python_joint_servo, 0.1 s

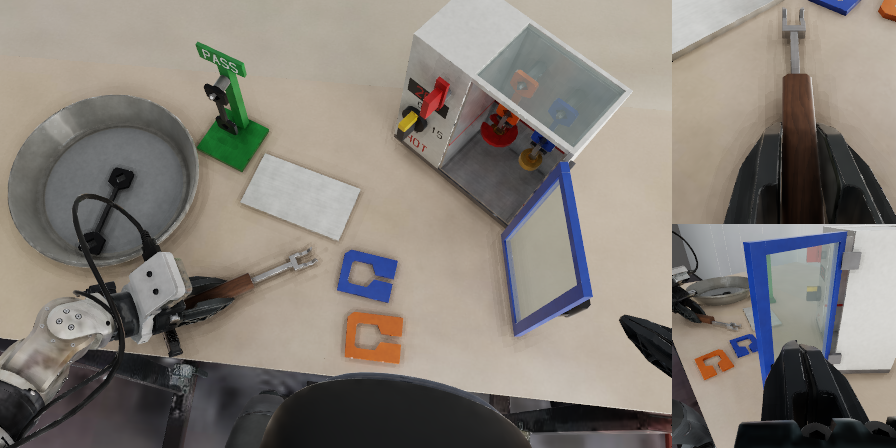R joints 27 -92 13 1 95 -47 65, 218 -216 159, 51 86 -10, 86 -51 -1, 0. L joints 21 74 -8 -7 -42 -11 -40, 204 196 15, 49 -69 -54, -82 -58 0, 18. Camera 72 32 681, 34 7 -94, 19 -98 0
right.servo_j([0.466, -1.601, 0.235, 0.010, 1.654, -0.820, 1.140])
right.gripper.move(0.000)
left.servo_j([0.365, 1.285, -0.132, -0.125, -0.738, -0.194, -0.691])
left.gripper.move(0.018)

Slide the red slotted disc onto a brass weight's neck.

left.servo_j([0.378, 1.290, -0.126, -0.117, -0.744, -0.197, -0.691])
left.gripper.move(0.000)
